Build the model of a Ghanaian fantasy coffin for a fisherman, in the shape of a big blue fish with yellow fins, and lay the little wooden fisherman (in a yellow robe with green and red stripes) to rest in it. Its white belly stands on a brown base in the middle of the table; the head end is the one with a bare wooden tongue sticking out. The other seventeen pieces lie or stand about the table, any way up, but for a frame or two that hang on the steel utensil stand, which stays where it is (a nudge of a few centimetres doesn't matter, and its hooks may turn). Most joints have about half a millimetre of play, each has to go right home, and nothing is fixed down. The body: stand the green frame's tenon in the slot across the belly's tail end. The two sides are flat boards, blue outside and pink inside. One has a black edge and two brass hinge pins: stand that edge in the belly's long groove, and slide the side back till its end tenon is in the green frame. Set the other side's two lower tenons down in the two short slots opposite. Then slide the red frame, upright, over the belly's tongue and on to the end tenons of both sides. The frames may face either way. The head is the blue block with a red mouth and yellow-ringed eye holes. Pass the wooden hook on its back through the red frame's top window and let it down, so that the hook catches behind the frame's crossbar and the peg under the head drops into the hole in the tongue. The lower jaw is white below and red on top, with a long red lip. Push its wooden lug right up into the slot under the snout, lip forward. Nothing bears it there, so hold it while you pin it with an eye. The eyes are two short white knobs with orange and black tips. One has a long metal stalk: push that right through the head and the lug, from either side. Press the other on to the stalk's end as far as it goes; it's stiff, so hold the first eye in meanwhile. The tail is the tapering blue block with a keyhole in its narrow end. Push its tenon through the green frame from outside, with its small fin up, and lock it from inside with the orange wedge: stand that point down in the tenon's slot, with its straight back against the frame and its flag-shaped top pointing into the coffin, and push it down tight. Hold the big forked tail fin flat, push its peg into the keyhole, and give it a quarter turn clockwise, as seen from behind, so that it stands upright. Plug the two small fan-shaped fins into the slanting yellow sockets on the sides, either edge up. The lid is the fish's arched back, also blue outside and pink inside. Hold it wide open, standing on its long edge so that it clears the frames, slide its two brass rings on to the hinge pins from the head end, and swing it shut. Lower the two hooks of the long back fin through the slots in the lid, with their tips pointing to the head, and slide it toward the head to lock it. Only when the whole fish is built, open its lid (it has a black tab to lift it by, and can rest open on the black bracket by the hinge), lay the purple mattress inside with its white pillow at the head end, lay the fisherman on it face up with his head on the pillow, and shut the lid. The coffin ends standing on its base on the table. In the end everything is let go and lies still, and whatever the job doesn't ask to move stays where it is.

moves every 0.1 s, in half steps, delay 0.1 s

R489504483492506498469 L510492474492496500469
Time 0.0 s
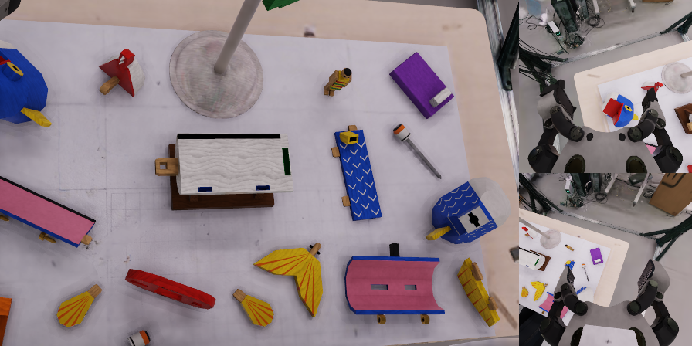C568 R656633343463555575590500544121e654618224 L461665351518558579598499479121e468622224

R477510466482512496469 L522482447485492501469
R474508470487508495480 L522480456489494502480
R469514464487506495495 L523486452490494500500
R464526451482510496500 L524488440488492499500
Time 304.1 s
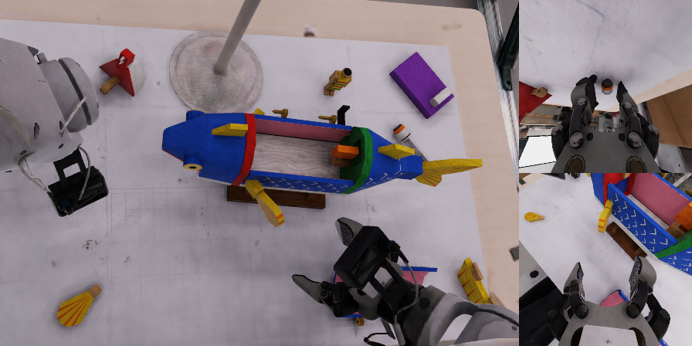C568 R571692284436555554564498577089e661611206 L476712321487597521415500447033e467581274

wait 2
R519478506498504498500 L500490498
R538456513497506497500 L501478496
R538454513 L500476500
R543456511498504498500 L500478502
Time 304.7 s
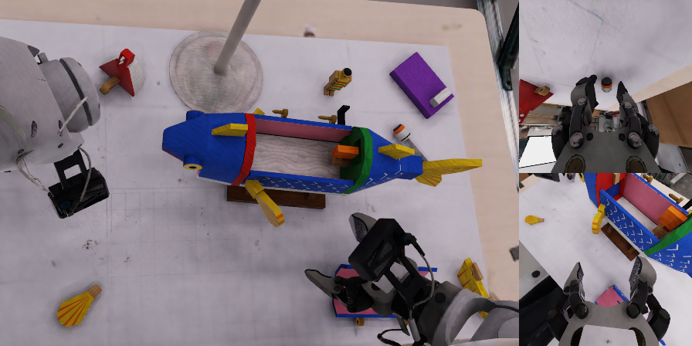C568 R575687285438556555566498575089e665607206 L477709321487597521415500448033e466579274

R548454513497506497500 L502478500
R554448516497506497500 L502476498
R537464508 L500484500
R537466508499502496500 L500484500
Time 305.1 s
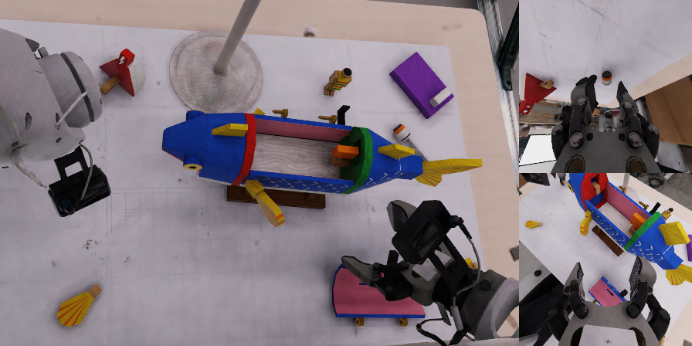C568 R584679287441558556569500572089e671599207 L477706320487597521415500448033e464576275

R545458510497504497500 L500480500
R554450516499504496500 L500476500
R537468508 L500482500
R536470506498502498500 L502480500500498498493
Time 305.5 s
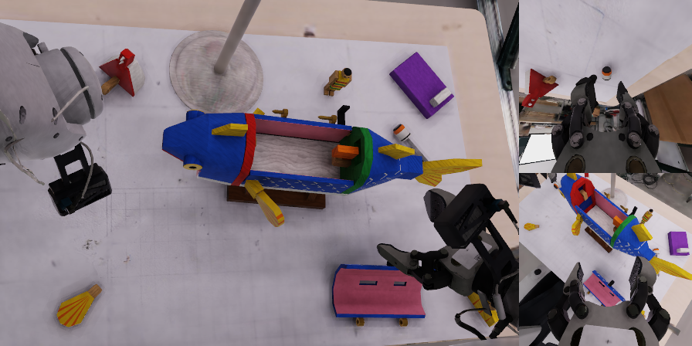C568 R593670290444560557571499570089e679587211 L477702320487597521415500448033e462572275

R547460510496504499500 L504474501498496498493
R554452514497502495500 L503470503
R534472503 L505478503
R543464501495500497500 L516454500498490491500
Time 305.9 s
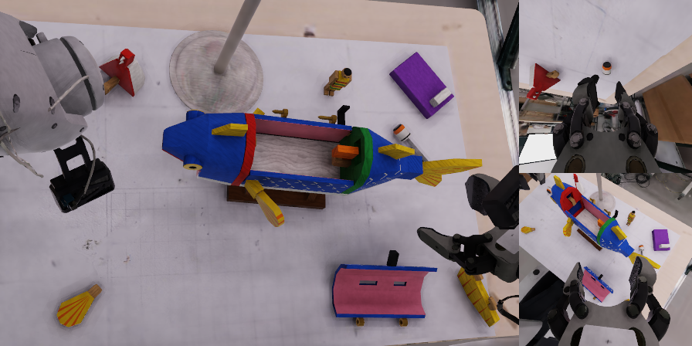C568 R603662294447561559574499568089e683572216 L478698319487597520415500447027e460568275

R575442514495508497500 L527426498495482487500
R602430531497516495500 L546404504494478482500
R602428531497514497500 L561400501492476480500
R599430532497514497500 L576406500492476480500
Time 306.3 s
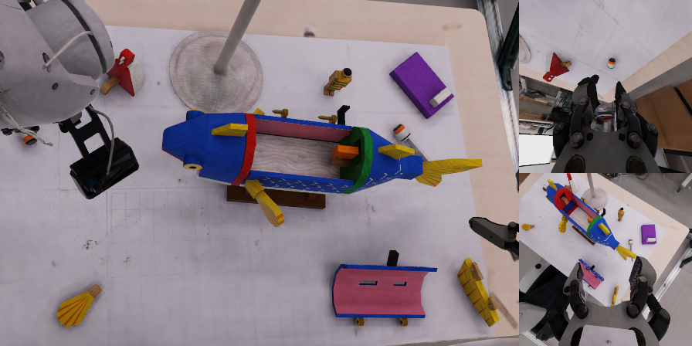C568 R617652296450566556575501566089e681571200 L484684317494599513424504435027e455560274

R601434535497514495500 L582414500492476480500
R584450529499512496500 L579434497494478482500
R567462523499512496500 L568450497495482485500
R555470518497510495500 L565460494493484486500
